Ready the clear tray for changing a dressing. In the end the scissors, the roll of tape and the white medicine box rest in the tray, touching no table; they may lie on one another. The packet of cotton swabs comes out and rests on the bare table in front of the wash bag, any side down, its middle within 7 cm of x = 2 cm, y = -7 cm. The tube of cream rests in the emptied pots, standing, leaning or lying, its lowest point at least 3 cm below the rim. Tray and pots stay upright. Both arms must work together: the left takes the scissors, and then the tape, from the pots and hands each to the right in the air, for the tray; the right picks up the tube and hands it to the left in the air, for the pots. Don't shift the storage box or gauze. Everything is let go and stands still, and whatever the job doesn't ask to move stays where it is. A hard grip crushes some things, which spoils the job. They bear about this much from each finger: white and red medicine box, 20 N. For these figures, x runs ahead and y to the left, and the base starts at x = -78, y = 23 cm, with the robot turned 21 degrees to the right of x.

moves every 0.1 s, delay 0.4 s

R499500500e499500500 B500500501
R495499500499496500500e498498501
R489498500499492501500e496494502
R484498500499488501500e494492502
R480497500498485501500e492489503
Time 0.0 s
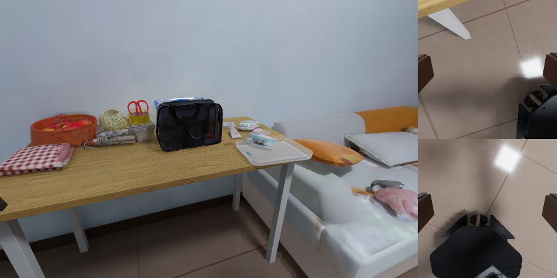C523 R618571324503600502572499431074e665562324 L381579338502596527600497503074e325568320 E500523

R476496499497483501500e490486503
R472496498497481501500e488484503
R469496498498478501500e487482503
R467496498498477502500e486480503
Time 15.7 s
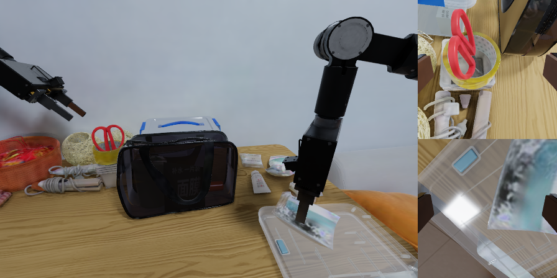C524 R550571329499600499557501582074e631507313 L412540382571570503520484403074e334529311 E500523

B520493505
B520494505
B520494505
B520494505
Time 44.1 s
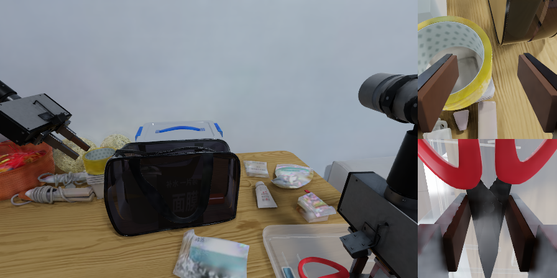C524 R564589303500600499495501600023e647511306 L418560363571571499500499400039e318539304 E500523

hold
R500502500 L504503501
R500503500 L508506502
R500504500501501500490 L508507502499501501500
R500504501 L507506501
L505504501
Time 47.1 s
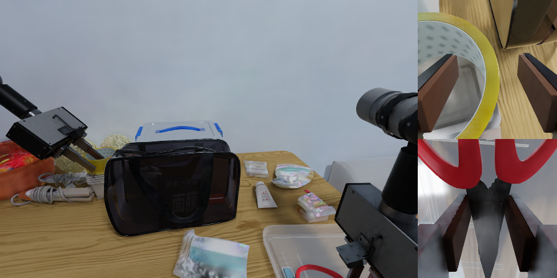C524 R564595303500600500496500600023e647509305 L427569364570571498499499400039e320541307 E500523

hold
hold
R500501500500500500522 L501500500500499500461
R500501500500500500522 L501500500500500500461
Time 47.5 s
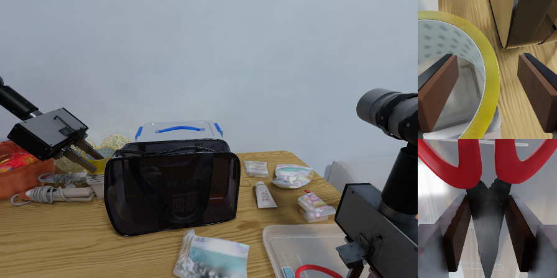C524 R564595303500600500496500600023e647508304 L427569364570571498498499400039e320542307 E500523

R500500500500500500513 L500500500500500500483
L500500500500500500490
L500500500500500500490
L500500500500500500490
R500490500 L500489500
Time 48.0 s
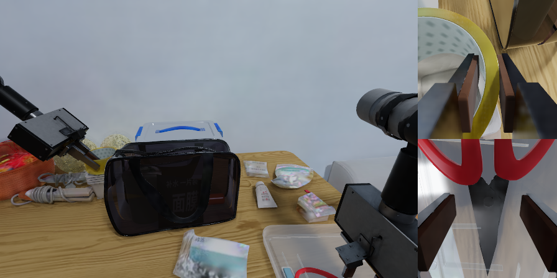C524 R564595303500600500495500600044e647508304 L427570364570571499499499400011e320542307 E500523

R500480500 L500478500
R497467502 L503463497
R495458503 L506452494
R490456505 L511450488
R487456507 L515453482
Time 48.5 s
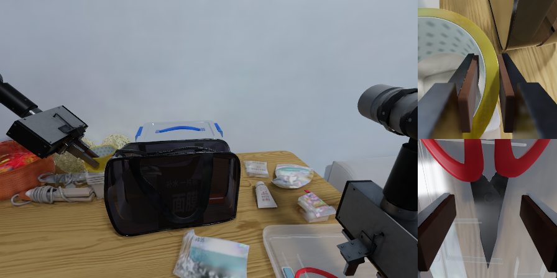C524 R564592303500600500495500600044e646507303 L427567364570571498499499400011e321540307 E500523

R485456507 L516453481
R485457507 L517453481
R491476504 L510473489
R497494501 L503493497
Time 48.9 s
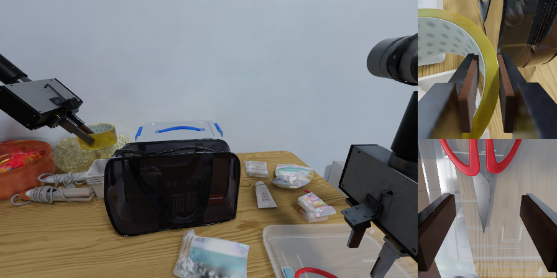C524 R561575305500600500495500600044e644502299 L430548360570571498499499400011e326530307 E500523

hold
Le500504503
Le500504503
hold
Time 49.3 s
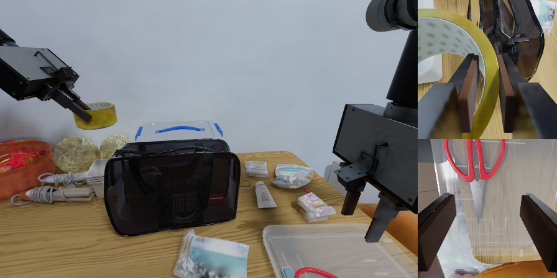C524 R557562307500600500495500600044e639498297 L435533354570571498499499400011e330522306 E500523

hold
R487495503499500505500e500502502
R454480511498500518500e496505507
R422457523497501531500e492509513
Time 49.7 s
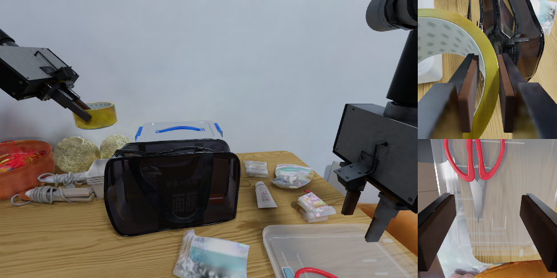C524 R557561307500600500496500600044e639498298 L435533354570571498499499400011e331523306 E500523

R408434534496502539500e489512517
R415421540496504540500e489513517
R436424539497505534500e490511515
R464449528498503522500e494508509
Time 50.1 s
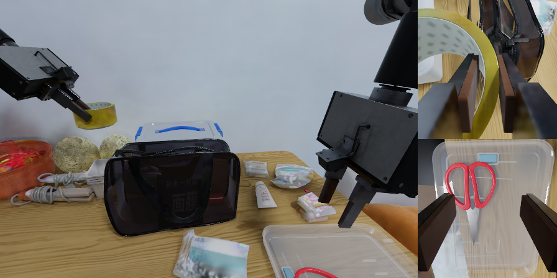C524 R543554311480598499496500600044e638499300 L435533354570571498499499400011e331523306 E500523

R488481511499501508500e498503504
R499498502
hold
hold
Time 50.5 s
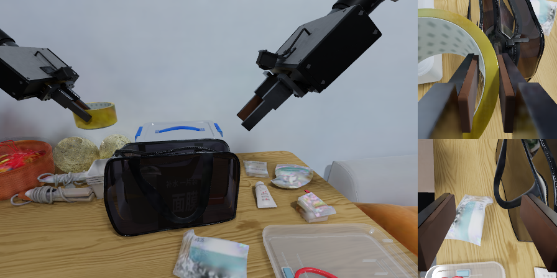C524 R511524327433574498500503600044e634504306 L435533354570571498499499400011e331523306 E500523

hold
L508499498e504498502
L532496493501498501490e515491507
L562492483502497502490e531481512
L585491469502499502490e545474514
L598494455502500501490e555472514
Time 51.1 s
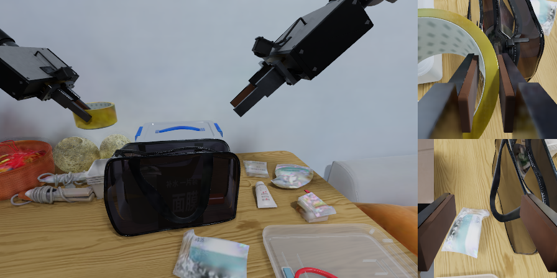C524 R509521329430572498500503600044e633504307 L436533354570571499499499400011e332522307 E500523

L602499443e560473512
L595504434500502499490e560476508
L580508432500503498490e553481504
L559510442499503499490e543486501
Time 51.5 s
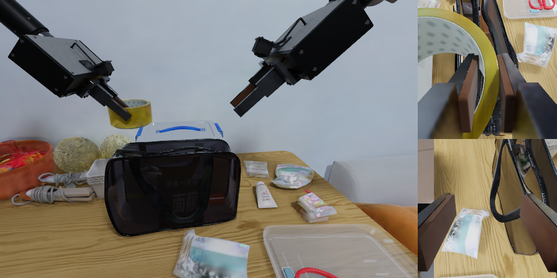C524 R510521329430572498500503600044e633504307 L465530344569572503503501400011e346514311 E500523

L534508463499503500490e527492500
L512503486e510497500
L502500498
L500500500
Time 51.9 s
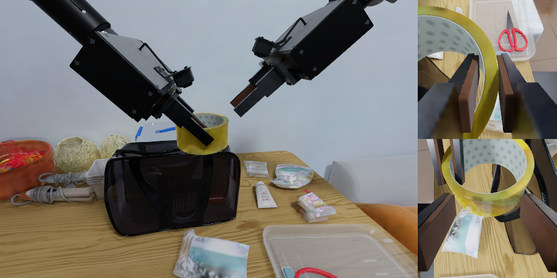C524 R510521329430572498500503600044e633504307 L502531316571571501501500400011e368505314 E500523

hold
hold
R496504500501500499492
R493509500502500498492
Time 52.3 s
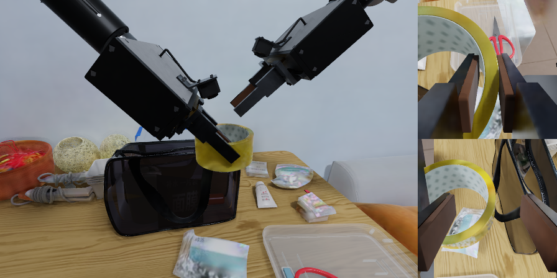C524 R510521329430572498500503600044e633504307 L507533310571571499499500400011e374504313 E500523

R493510499502500497500
R493509499
R494507500501500498500
R495507500
R495506500
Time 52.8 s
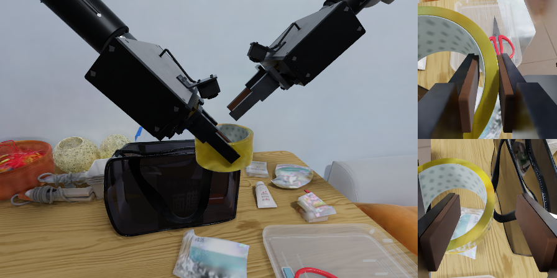C524 R508523329432573499501501600037e632504307 L507533310571571499499500400011e374504313 E500523

R496506500
R496506500
R497505499
R497505499
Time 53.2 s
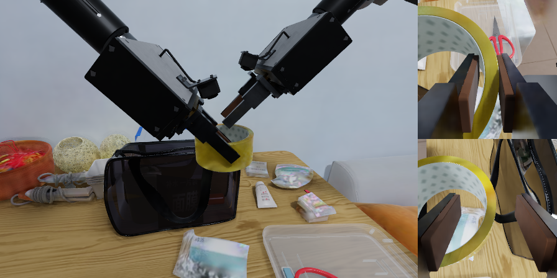C524 R505526329433575500501500600037e629503307 L507533310571571499499500400011e374504313 E500523

R497504500
R498504500
R498503500
R498503500
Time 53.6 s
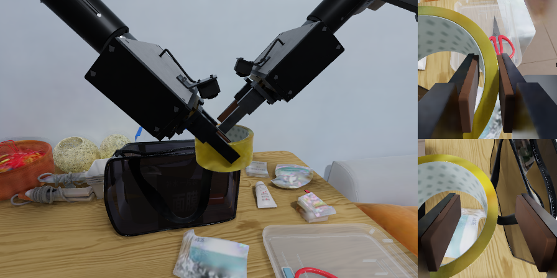C524 R504528329433575500501500600037e629504308 L507533310571571499499500400011e374504313 E500523

R498503500
R498503500
R499503500
R499502500
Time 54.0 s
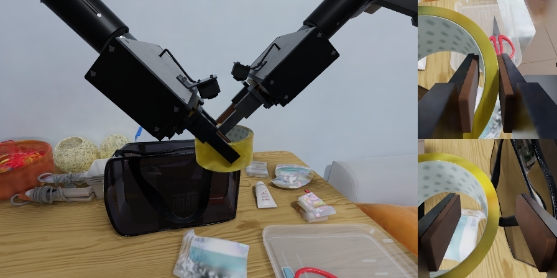C524 R503530329433575500501500600037e628504308 L507533310571571499499500400011e374504313 E500523

R498502500
R498502500
R499502500
R499503500
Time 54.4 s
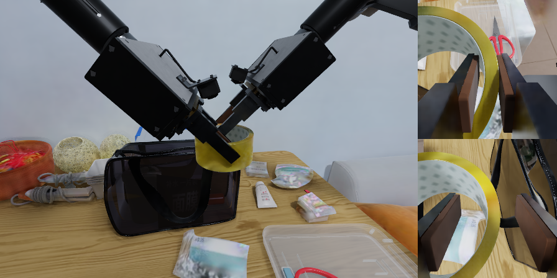C524 R502531329433575500501500600037e628504308 L507533310571571499499500400011e374504313 E500523

R499503500
R499502500
R498502500
R498502500
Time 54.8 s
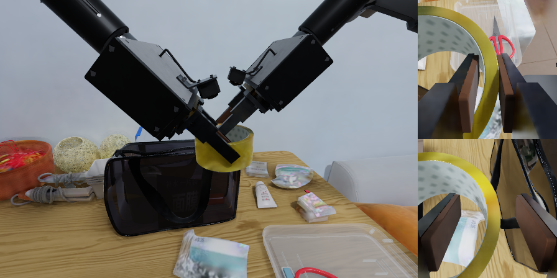C524 R502532329433575500501500600037e627505309 L507533310571571499499500400011e374504313 E500523

hold
hold
hold
hold
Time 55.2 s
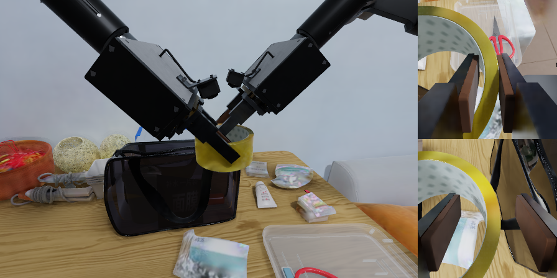C524 R501532329433575500501500600037e627505309 L507533310571571499499500400011e374504313 E500523

R500500500500500500464
R500500500500500500464
R500500500500500500486
R500500500500500500489
R500500500500500500489
R500500500500500500489
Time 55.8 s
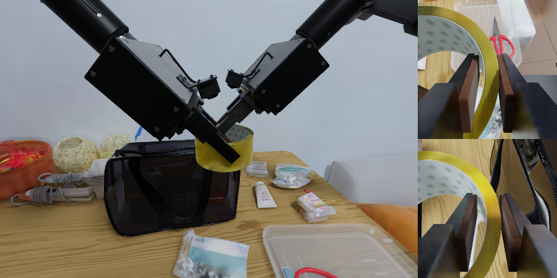C524 R501533329433575500501500600014e627505309 L507533310571571499499500400011e374504313 E500523

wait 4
L500500500500500500526
L500500500500500500526
R500501500500500500491 L500500500500500500513
R500501500500500500491
R500500500500500500491
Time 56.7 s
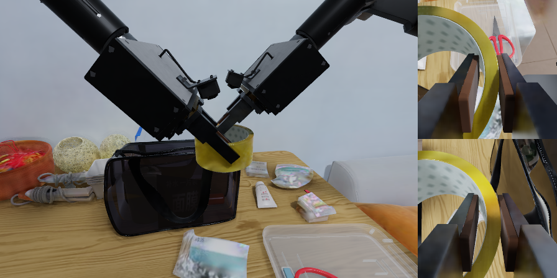C524 R501533329434575500501500600011e627505309 L507533310571571499499500400017e374504313 E500523

hold
L491492500
L483484500
L473472500
L464463499
L478476499
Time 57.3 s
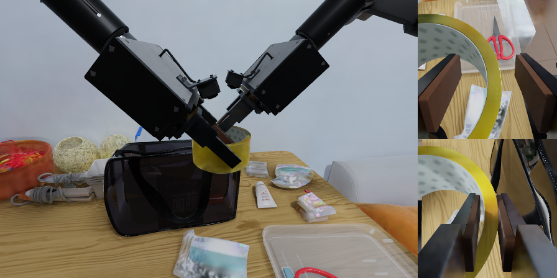C524 R501533329433575500501500600011e627505309 L507532310571571499499500400036e373503313 E500523

L495493500
hold
hold
R507505504e508504501
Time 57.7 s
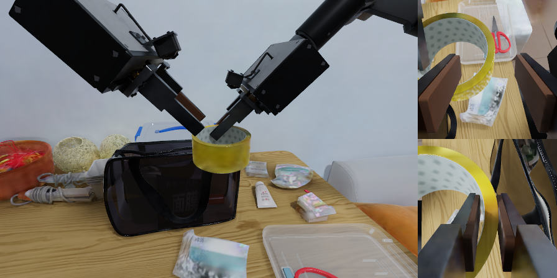C524 R501533329433575500501500600011e628505310 L496521310571571499499500400036e367503311 E500523

R526516513500500501491e528514504
R550533522e552528505
R568549525500501502491e569540502
R578562520e578549494
R581570510e579553484
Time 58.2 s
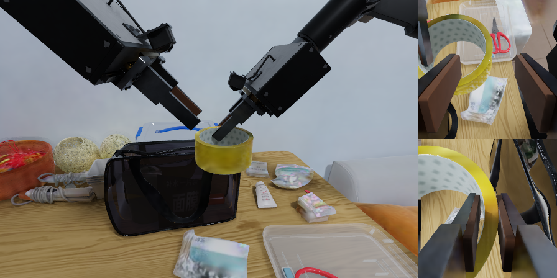C524 R504535330433574500501500600011e631507309 L495520310571571499499500400036e366502310 E500523

R576571498498500501491e572553476
R564564488e561547471
R548550485498500501491e545536472
R527530489e526520481
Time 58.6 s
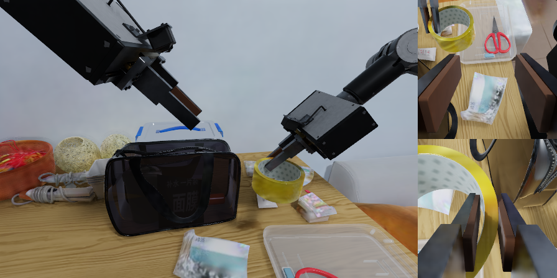C524 R533557338432573501501499600011e658523307 L495520310571571499499500400036e366502310 E500523

R510512495e509507493
R502502499
hold
hold
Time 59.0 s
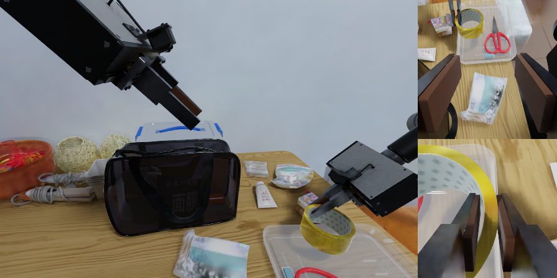C524 R557581333431572499501502600011e681541297 L495520310571571499499500400036e366502310 E500523

hold
R500503501499500499491
R500505501499500498491
R500505501
